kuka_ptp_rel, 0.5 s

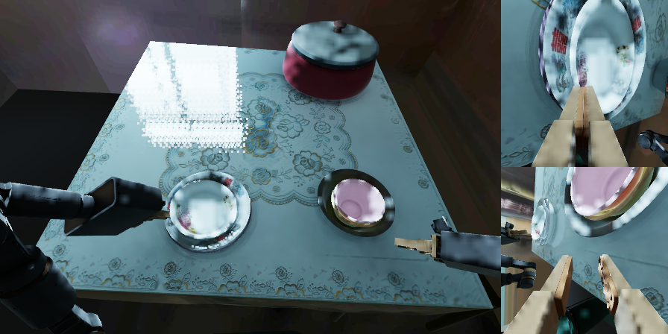R joints 130 -90 99 140 56 -117 -137, 371 -314 102, 39 72 -58, 7 -65 -76, 20. L joints -121 -116 130 -142 1 132 -53, 448 164 89, 26 -53 -81, 13 -81 57, 0. Base. Head -2 54. Camera 234 -3 557, 58 -4 -81, -3 -100 2

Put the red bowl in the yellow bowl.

R: GRIP(19.3)
L: PTP_REL {A1 0.95, A2 0.67, A3 -0.73, A4 0.68, A5 0.08, A6 -1.86, A7 0.74}
